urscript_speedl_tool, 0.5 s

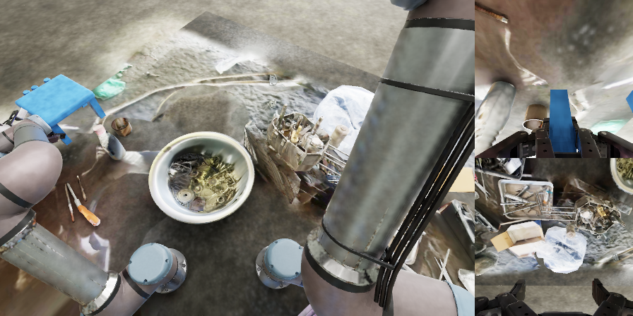R 410 253 381, 27 87 41, -83 0 56, 88. L -761 810 614, 37 73 58, -84 -1 54, 31. Camera 974, 1 85 52, 100 -1 0

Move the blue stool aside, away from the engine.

speedl(in_tool([0.000, 0.000, 0.000, 0.00, 0.00, 0.00]), a=5) # right
rq_move(0) # right
speedl(in_tool([0.075, -0.003, -0.091, -0.23, -0.07, -0.23]), a=5) # left
rq_move(255) # left
